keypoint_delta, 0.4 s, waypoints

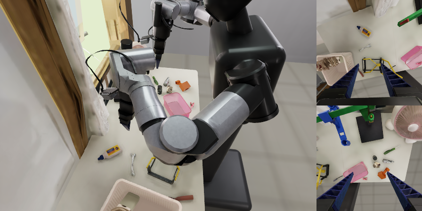R 7 554 891, -15 99 2, 12 0 99, 103. L -96 554 452, -13 99 4, 37 1 93, 68. Camera 828, 1 71 70, 100 -1 0

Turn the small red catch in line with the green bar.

R500500500500500500500500500 L476498540503500456510500546
